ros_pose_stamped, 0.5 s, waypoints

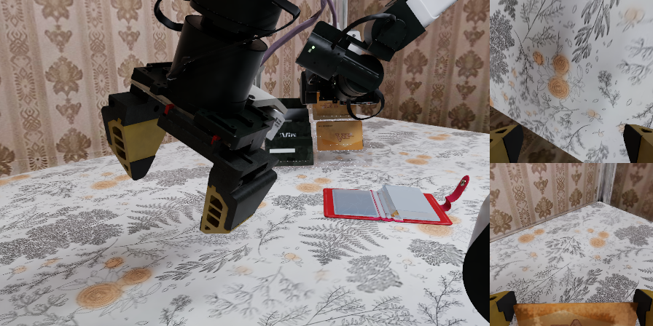R 449 -136 126, 72 -65 -25, -67 -74 2, 85. L 255 367 109, 38 11 -92, -88 -24 -40, 75. Camera -8 536 228, 69 -65 -30, -69 -73 0
right_pose: {position: {x: 0.4494, y: -0.1360, z: 0.1263}, orientation: {x: 0.741, y: -0.277, z: 0.568, w: 0.228}}
right_gripper: {position: 0.0846}
left_pose: {position: {x: 0.2548, y: 0.3666, z: 0.1095}, orientation: {x: -0.779, y: 0.593, z: -0.120, w: 0.165}}
left_gripper: {position: 0.0753}

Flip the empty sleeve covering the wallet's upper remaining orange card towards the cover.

right_pose: {position: {x: 0.4491, y: -0.1350, z: 0.1248}, orientation: {x: 0.745, y: -0.273, z: 0.565, w: 0.225}}
right_gripper: {position: 0.0938}
left_pose: {position: {x: 0.2545, y: 0.3665, z: 0.1092}, orientation: {x: -0.779, y: 0.593, z: -0.120, w: 0.165}}
left_gripper: {position: 0.0763}
